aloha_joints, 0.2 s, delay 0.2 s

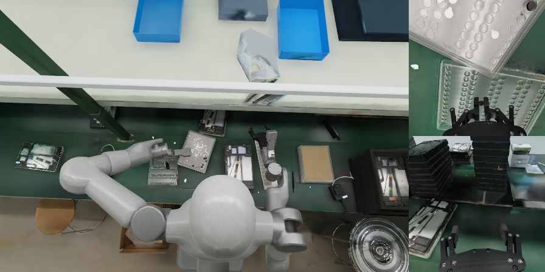R joints -22 8 2 -121 7 25 7, 459 -217 198, 95 15 -29, 16 -99 1, 71. L joints -94 56 137 -110 -50 46 -18, 294 271 41, 0 0 -100, -96 -26 0, 8. Camera 61 46 1282, 30 2 -95, 4 -100 -1
[-1.637, 0.980, 2.383, -1.926, -0.875, 0.794, -0.309, 0.11, -0.389, 0.144, 0.043, -2.116, 0.117, 0.445, 0.129, 1.00]

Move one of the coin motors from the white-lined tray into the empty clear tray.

[-1.533, 1.000, 2.310, -1.887, -0.765, 0.779, -0.356, 0.01, -0.389, 0.144, 0.043, -2.116, 0.117, 0.445, 0.129, 1.00]
